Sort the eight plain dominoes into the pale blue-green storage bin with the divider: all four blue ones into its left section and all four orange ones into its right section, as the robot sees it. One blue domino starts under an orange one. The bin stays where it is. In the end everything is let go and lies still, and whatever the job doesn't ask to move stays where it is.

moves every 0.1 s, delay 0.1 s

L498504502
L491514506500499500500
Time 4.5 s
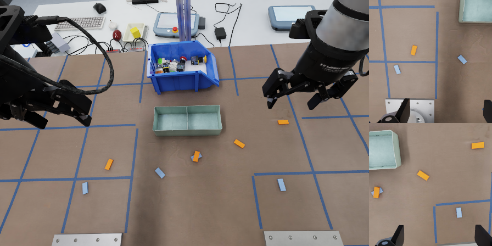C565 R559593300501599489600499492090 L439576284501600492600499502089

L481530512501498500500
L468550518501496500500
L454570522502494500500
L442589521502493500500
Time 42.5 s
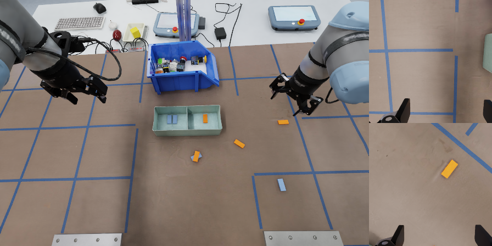C565 R586642326499600496552497414090 L423610319500600500600500500088

R551583507503547498500
R544572502503541499500
R536558499502533499500
R526542498501524499500
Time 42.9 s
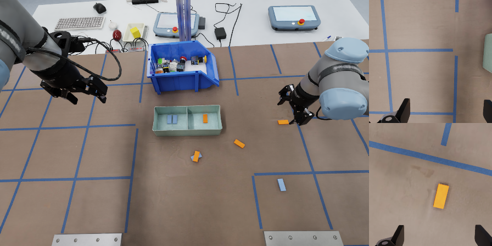C565 R597660328500600499520499402090 L423610319500600500600500500088

R516527498501516500500
R509516498500509500500
R505509498500505500500
R503505499
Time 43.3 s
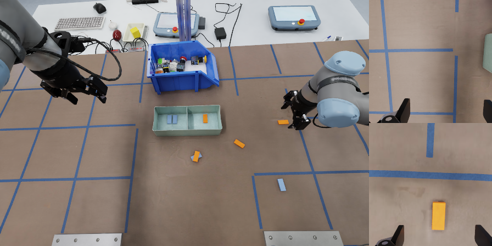C565 R602668328500600500504500400090 L423610319500600500600500500088

R501503499
R501502499
hold
hold
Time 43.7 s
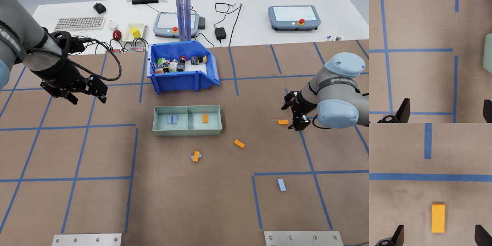C565 R602668328500600500503500400090 L423610319500600500600500500088

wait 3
R500505500
R501511500
R501515500500500500460
R501517500500500500460
R501515500500500500460
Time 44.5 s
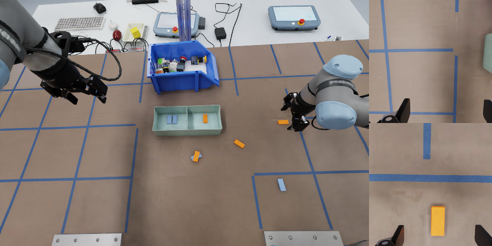C565 R603671328500600499502499400090 L423610319500600500600500500088

R500512500
R500508500500500500460
R500504500500500500460
R500502500500500500460
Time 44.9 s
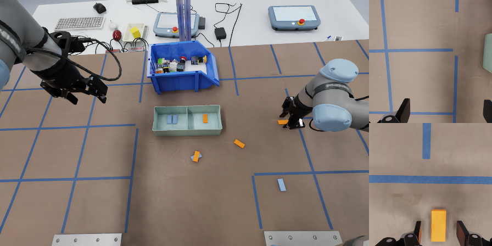C565 R603674328500600499502499400049 L423610319500600500600500500088

R500501500500500500460
R500501500500500500460
R500500500500500500469
R500500500500500500482
